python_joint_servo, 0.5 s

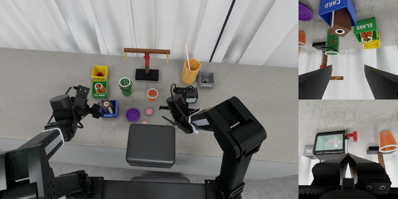R joints 31 109 40 21 23 27, 374 -113 102, 69 -5 -72, 8 100 1, 0. L joints 14 80 26 12 24 22, 337 264 183, 74 -23 -63, 30 95 0, 55. Camera -17 17 920, 45 1 -89, 2 -100 0
right.servo_j([0.534, 1.903, 0.694, 0.359, 0.394, 0.466])
right.gripper.move(0.000)
left.servo_j([0.238, 1.396, 0.445, 0.201, 0.412, 0.382])
left.gripper.move(0.055)

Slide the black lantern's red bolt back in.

right.servo_j([0.562, 2.139, 0.750, 0.603, 0.319, 0.349])
left.gripper.move(0.056)
